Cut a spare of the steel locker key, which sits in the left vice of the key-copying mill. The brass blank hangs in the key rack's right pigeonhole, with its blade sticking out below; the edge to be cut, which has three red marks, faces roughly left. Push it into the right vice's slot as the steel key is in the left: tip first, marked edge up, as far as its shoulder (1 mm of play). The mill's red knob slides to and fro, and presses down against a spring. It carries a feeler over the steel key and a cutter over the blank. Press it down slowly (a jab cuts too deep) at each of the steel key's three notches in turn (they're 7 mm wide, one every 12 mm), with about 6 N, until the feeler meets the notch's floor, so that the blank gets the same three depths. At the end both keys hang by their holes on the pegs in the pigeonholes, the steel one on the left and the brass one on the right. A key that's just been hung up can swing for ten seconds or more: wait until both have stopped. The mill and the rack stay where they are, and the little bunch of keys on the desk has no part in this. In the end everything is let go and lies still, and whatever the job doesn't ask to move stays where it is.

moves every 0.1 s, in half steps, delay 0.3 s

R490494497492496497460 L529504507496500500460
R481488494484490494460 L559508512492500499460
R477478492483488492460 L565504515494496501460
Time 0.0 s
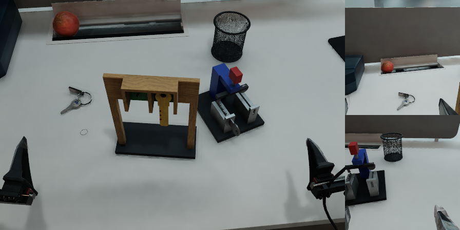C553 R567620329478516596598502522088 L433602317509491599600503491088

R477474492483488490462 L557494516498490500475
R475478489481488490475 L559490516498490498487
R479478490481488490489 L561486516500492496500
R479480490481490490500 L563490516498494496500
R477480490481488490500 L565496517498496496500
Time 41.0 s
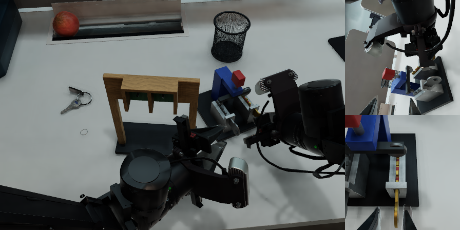C553 R544640353469564570591498541026 L520616327567515573517592465031

R495508512510498503500
R495506512510498503500
R495506512510498503500
R495500508508498503500
R496496504
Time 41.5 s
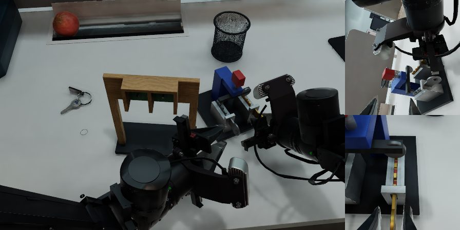C553 R543643355468560573591498542026 L520616327567515573517592465031

R498496502
R498496502
R498496502
hold
hold
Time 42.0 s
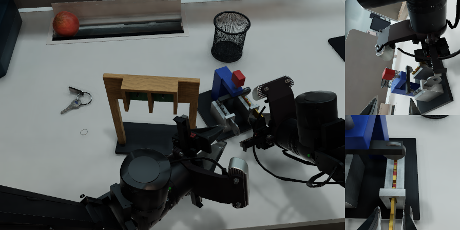C553 R543643356467558574591498542026 L520616327567515573517592465031

hold
hold
hold
R502502502
R502502502
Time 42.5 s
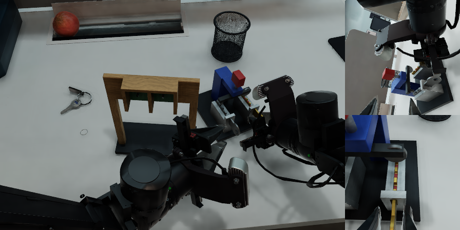C553 R542643356466557575591498542026 L520616327567515573517592465031

R502500502502498500474
R500498502502498500474
R500498500500500500487
hold
hold
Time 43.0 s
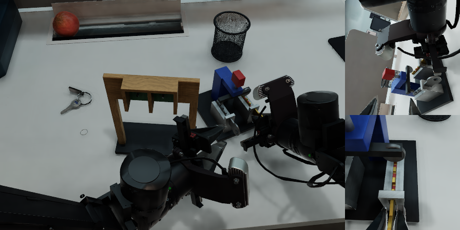C553 R543643357466557575590498543003 L520616327567515573517592465031

hold
R502502498
R503506494
R505506490
R508504485
R508506485
R506506484
R508504483
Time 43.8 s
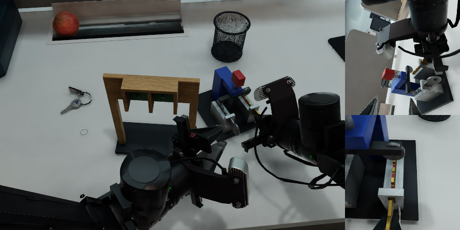C553 R543643356466556575590498543003 L520616327567515573517592465031

R508506483
R506506484
R506506484
R506506484
R508506483
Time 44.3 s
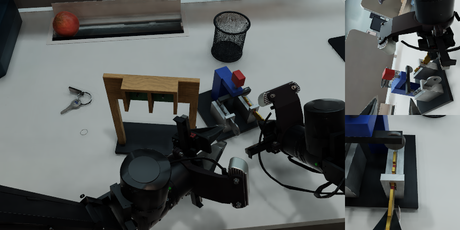C553 R545643353466556575591498542003 L520616327567515573517592465031

R508504483
R506506482
R506506484
R506504482
R508504485
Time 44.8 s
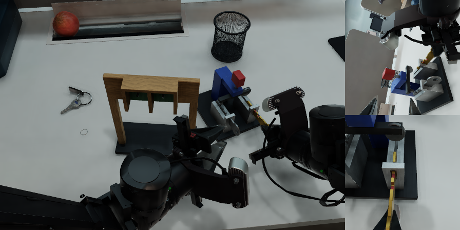C553 R546643350466556576591498542003 L520616327567515573517592465031

R508506485
R506506482
R506506484
R506506484
R506504482
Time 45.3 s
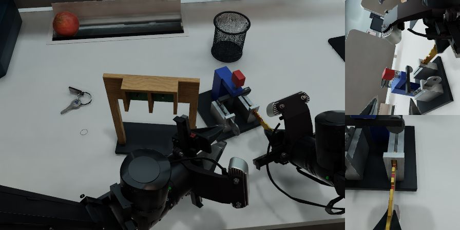C553 R548643346466556576591498542003 L520616327567515573517592465031

R506504482
R508506485
R506504484
R505500488
R503498494
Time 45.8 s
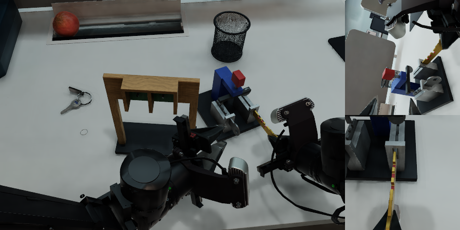C553 R549644343466557575591498542003 L520616327567515573517592465031

R500500498
hold
hold
hold
R494462481496494500497
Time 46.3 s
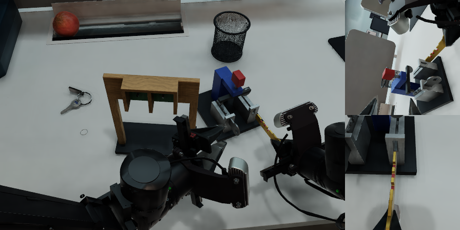C553 R550644342466557575591498542003 L520616327567515573517592465031

R489426467490490497497
R470418455479482494497
R457438443465478488497
R450448439459474486497
R452444441461476486497
R452442443461476488497
R452442441461476488497
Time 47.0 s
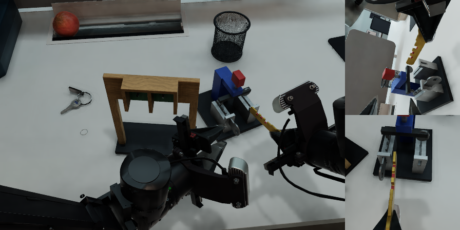C553 R542625333460568561584501554003 L520616327567515573517592465031

R472466459473484491497
R492492477486494497497
R505506490494500497497
hold
hold
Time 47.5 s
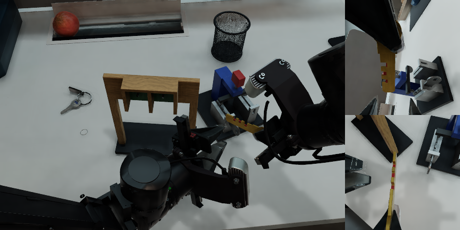C553 R533614324457582538575508566003 L520616327567515573517592465031

hold
hold
hold
hold
L511502515
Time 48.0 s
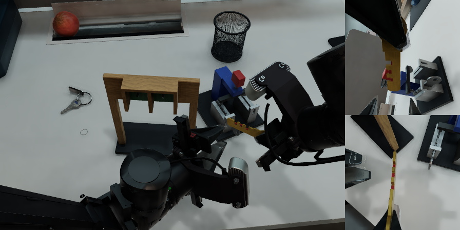C553 R533614324458582538575508566003 L520616327567515573517592465031

L521502526502498500500
L525502529
L516500520
L512500517
L515502516
L515502516
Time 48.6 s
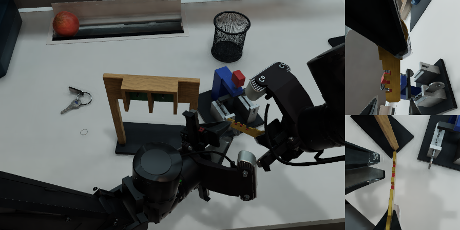C553 R533614324458582538575508566003 L523616331566515573517592466031

L513500513
L509500509
L511502507
L513504509
L509504507
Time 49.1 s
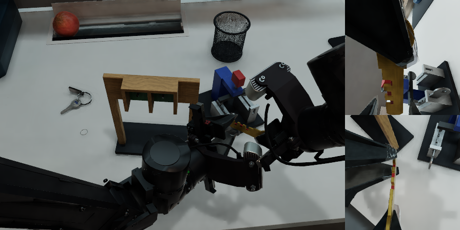C553 R533614324458582538575508566003 L525616334566515574517592466031

L506504505
L506502503
L506504503
L504504500
L502504500500502502468
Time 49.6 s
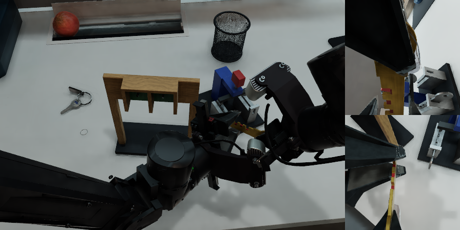C553 R533614324458582538575508566003 L527617335566514574518592466031

L502502500502502502468
L502502500500502502481
L502500500500502500485
L502500500500502500485
L502500500502502500485
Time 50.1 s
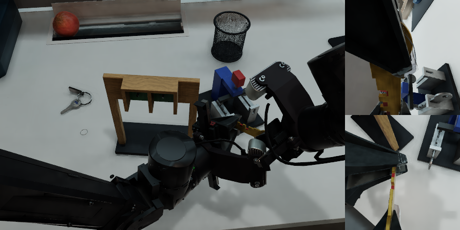C553 R533614324457582538575508566003 L527617335566515574517593466016

hold
hold
hold
hold
R500500500498500500514
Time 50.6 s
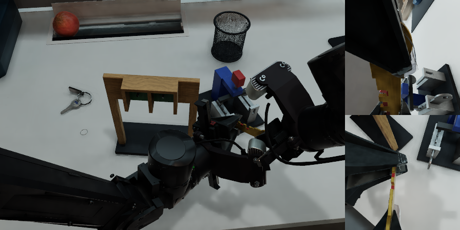C553 R533614324458582538575508565003 L527617335567515573517593466016

R500500500500500500513
R498502500500500500510
hold
hold
R502502502
R517478492
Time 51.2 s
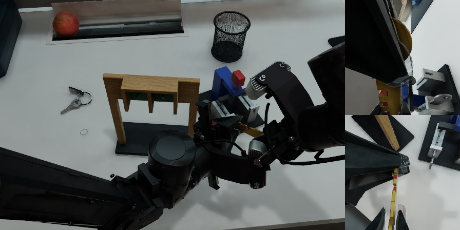C553 R533614324457582538575509566015 L528617335567515573515593467016

R530454479
R531446473
R537492492506504503511 L488500497493492489490
R545534511512510503511 L479502494490484479490
R537538516512510503506 L480500496490486479490
R521536526518508506500 L483494492492488477490
R518544536521510508500 L481500492490486477490
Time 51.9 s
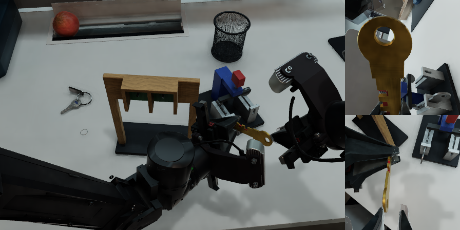C553 R542611322459580543578507562025 L525618335564514575522591464016

R517544534519510506500 L483502492490486479490
R498540542521510506500 L481500492490484475490
R483542551523512508500 L475502491489482473490
R484532541518512506500 L481502494490486479490
R474522540518512506500 L482500494490488479490
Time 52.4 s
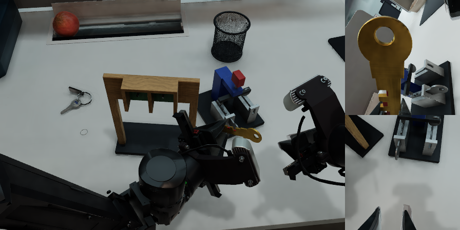C553 R547622328460573556583503556025 L521618333557509581541583462016

R461526544519512506500 L482504494490488479490
R461532544518512506500 L483504492490488479490
R459526546517514508500 L480504496490486479490
R453526550519514508500 L478504496490486477490
R455528548519514508500 L480504496490486479490
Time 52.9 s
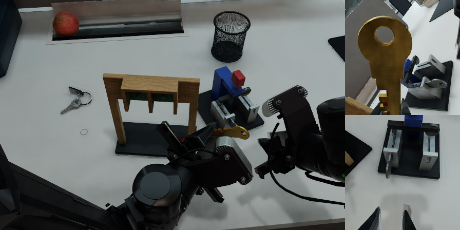C553 R540633336464565566587498549025 L516619332549506587559572462016

R469518545513510507500 L476504496488484475490
R480510542509506507500 L472506497485482470490
R482510538506502505500 L468506499485478466490
R482512538 L468506501485478466490
R487504525 L468504501485478466490
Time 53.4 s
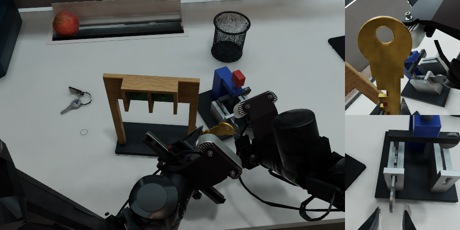C553 R532641345466558574590497544025 L511620331539505592575556465016

R493496513 L468506503483480468490
R495494506 L467508505483480468490
R498496504 L467512505483480468490
R498496502 L465514507483478470490
R498496502 L465512507483478470490
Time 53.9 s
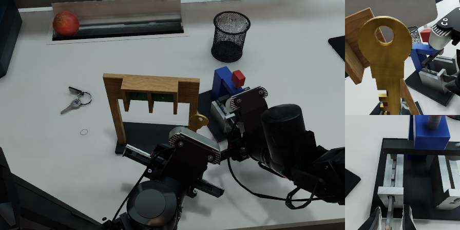C553 R530643350466557575590498543025 L504620332524507597592529475016

R498496502 L465510507483478470490
L469510507487482473490
L477508506490486481490
L489508509493492491490
L495506512
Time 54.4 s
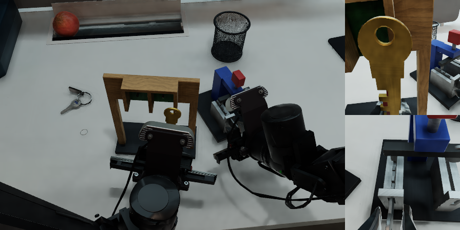C553 R529643350466557575590498543025 L496621333512514598599503488016

L498504516
L503506514
L505508515
L505506509
L504504504
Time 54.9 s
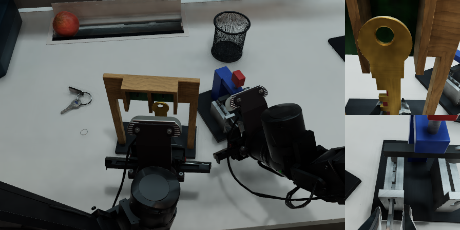C553 R529643350466557575590498543025 L494622336508516598600497493016

L504502502
L502504500
L502504500
L502504500
L502504500
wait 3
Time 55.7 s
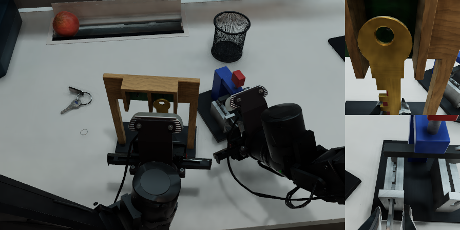C553 R529643350466557575590498543025 L495623337509516598600498492016

hold
R500500502 L498500502
R498498502 L495500506502500502490
R498498502500502500475 L497500508
R500502500500502500475 L499498506
R506506497500502500487 L501498506
R507508493 L501496508
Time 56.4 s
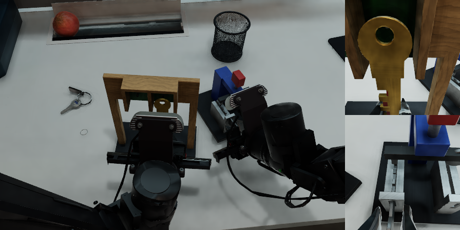C553 R529642351465556575590498543013 L495623338508517598600500492016

R507508487 L501496508
R510508483 L501496508
R510508483 L503496508
R510508485 L501496510
R512508483 L501500512
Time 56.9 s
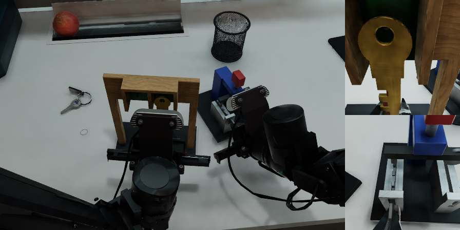C553 R530642349465555576590498543003 L495623339508517598600500492016

R512508483 L501500508
R510508483 L501500508
R510508483 L501502508
R510508485 L501502508
R510508485
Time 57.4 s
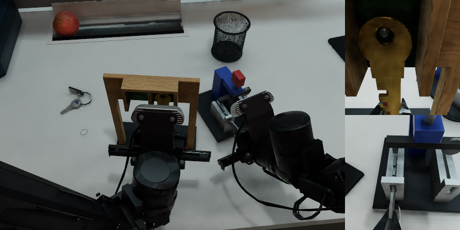C553 R531642346465555576590498543003 L495623342508516598600500492016

R510508483
R510508483
R510508483
R510508483
R510508485
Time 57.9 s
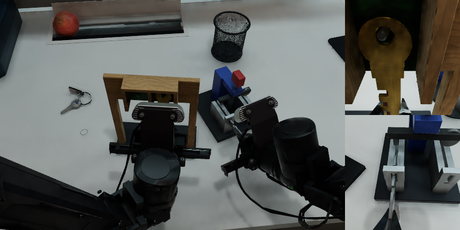C553 R532642343465555576590498543003 L495623343508516598600500492016

R510508485
R510508483
R510508483
R510508483
R510508483
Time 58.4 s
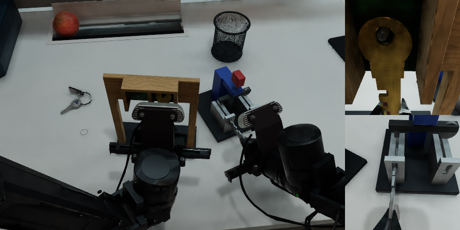C553 R534642340465555576590498543003 L495623343508516598600499492016

R510506485
R510508485
R510508483
R510508485
R509506491
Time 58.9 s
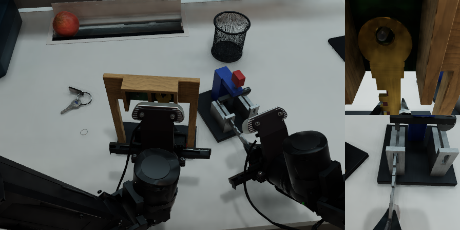C553 R535642337465555576590498543003 L495623343508516598600499492016

R506506497
R506506499
R506506499
R506506499
R504506498
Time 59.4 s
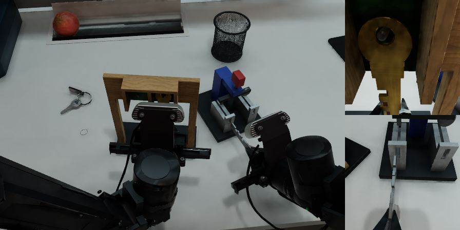C553 R536642336465555576590498543003 L495623343508516598600499492016

R504504498
hold
hold
hold
hold
L500502500500500500517
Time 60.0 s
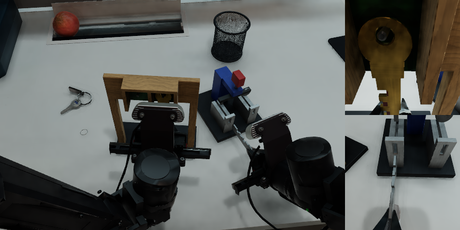C553 R536643336466556576591498542003 L495623343508516598600499492016

L500502500500500500517
L500500500500500500514
hold
hold
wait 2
R501472490496496498497 L499492486
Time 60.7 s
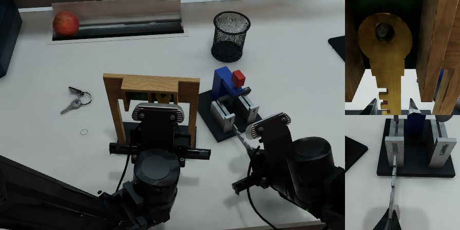C553 R536643335466556576591498542003 L495624343508516598600500492031

R502444478490494497497 L497486470
R500440476488492497497 L495486465
R495450469477484492497 L500488462501500506500
R491452465467476487497 L505488454505504513500
R488442463463470488497 L512488461510512523500
R490442461463470488497 L517490476513516531500
R490444459461470486497 L522490484517520534500
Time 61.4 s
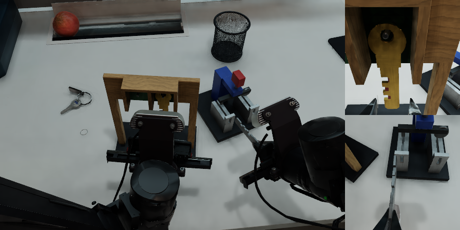C553 R536628331462564566587500549003 L496621335510515598599502489031

R488444459461468486497 L528492481516524536500
R493468469475478491497 L528492481516524536500
R498494480486488497497 L530492481517524534500
R499506488494496497497 L530494483516524536500
R496500496 L530494485516524536500
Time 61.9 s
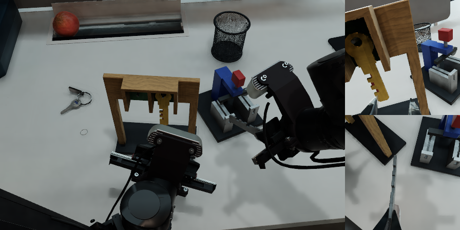C553 R533614325458581541576507564003 L500618330522508597593528476031

R496498498 L529494487516524536500
L529494489516524536500
L529494491517524534500
L527492491517524534500
L527492495516522536500
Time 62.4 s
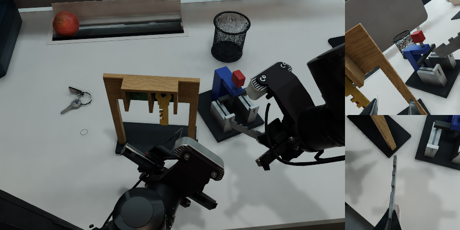C553 R534615324459583539576508564003 L507618327538505592576555465031

L526494497516524536500
L528496499516524536500
L528496499516524536500
L518498498510516523500
L516498498508514521500
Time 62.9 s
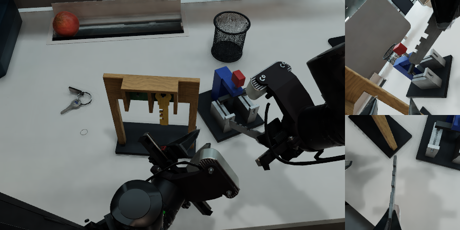C553 R534615324458583538576508565003 L512616326553507585552577462031

L516496500510514521500
L518494500510516521500
L518496500510516521500
L518496500510516523500
L518498500512516523500
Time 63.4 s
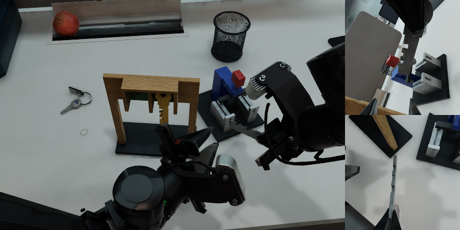C553 R534614324458583538576508565003 L516616326561511578532587463031

L512498499507510515500
L506500499503506506500
L502498498
L502496500
L502496500
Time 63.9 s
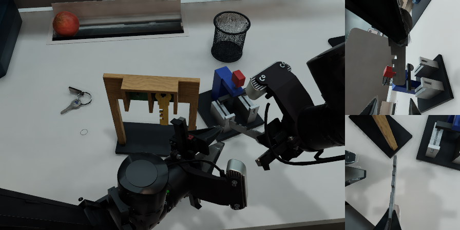C553 R534614324458583538576508565003 L519616326566515573517593466031

L502496500
L502496498
L502496500
L500496500
hold
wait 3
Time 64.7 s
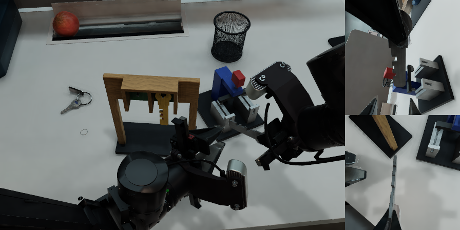C553 R534614324458583538576508565003 L519615326567514573517593467031

L517506512
L528512523498500498500
L532514525496502498500
L524512521
L520506518
L515508516
L513506515
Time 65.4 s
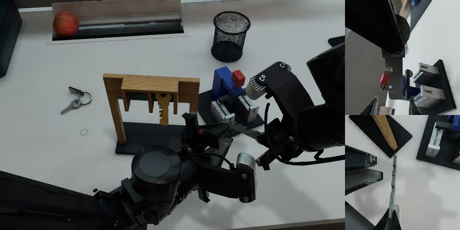C553 R534614324458583538576508565003 L524617330568514572517592466031

L511506513
L507504509
L507506507
L509510509
L507510507
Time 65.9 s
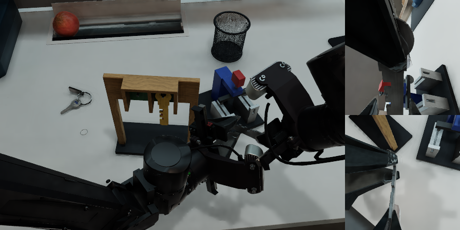C553 R534614324458583538576508565003 L527617333568514572518592466031

L504508504
L504506504
L502508502
L502508502
L500508500498500502468
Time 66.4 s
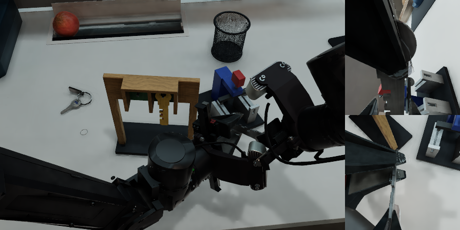C553 R534614324458583538576508565003 L528617335568514572518592466031

L500508500498500502468
L500506500498500500481
L500504500498498500485
L500504500498498500485
L500504502498498500485
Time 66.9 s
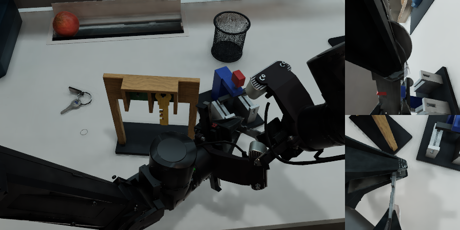C553 R534614324458582538576508565003 L528618335568515572517592465016

L498502502
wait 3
R500500500500500502514
R500500500500500502513
R500500500500500500510
L502496500
L502496500
L502496498
R515476491 L502496498
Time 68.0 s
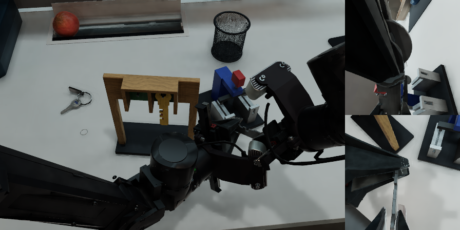C553 R533614324458582538575509565015 L528619335567516573518592464016

R526452479 L502496498
R526450477
R542466478 L486500497497494490490
R561476478 L473502493490486479490
R546482483 L472502497490486479490
R546486485498494502500 L472496497490484477490
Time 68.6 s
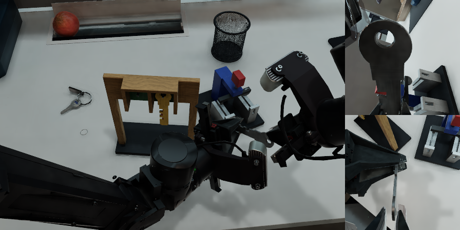C553 R539607321458582539576508565015 L528619335567515573519592464016

R560490488498494502500 L468496495490484475490
R553488489 L470498495490484479490
R521494488498494500500 L468496495488482475490
R501498492498494502500 L463496492487480469490
R497498494 L455498491486476464490
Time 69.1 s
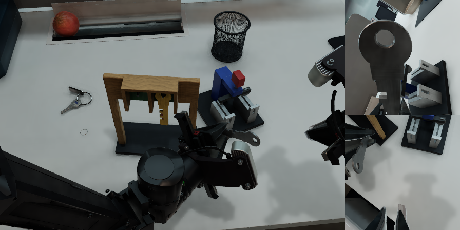C553 R553603320459582540577508563015 L521620333560511579537584461016

R494498495 L454496493486476464490
R496498496 L454496495484476464490
R496498496 L454498497484476464490
R496498498 L452500497484476464490
L452502499485476466490
